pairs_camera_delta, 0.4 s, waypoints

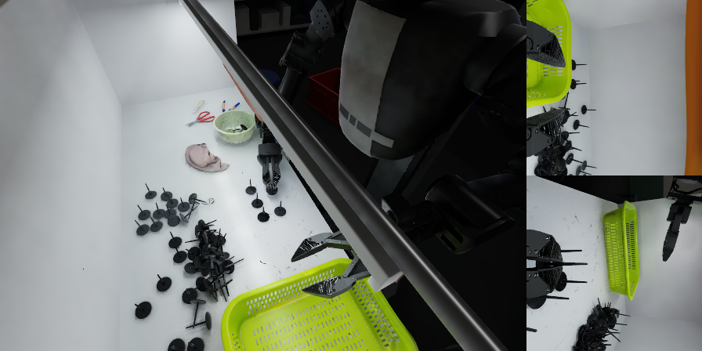R 29 40 837, 5 86 -50, -100 4 -4, 4. L 72 192 493, -92 38 1, -28 -70 66, 56. Camera 700, 0 -68 -74

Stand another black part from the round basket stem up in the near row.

R: position x=+2 y=+10 z=+9 rotation rx=-0.1 ry=-0.1 rz=-0.1 grip=-4 | L: position x=+0 y=+0 z=+0 rotation rx=+0.0 ry=+0.0 rz=-0.1 grip=-1
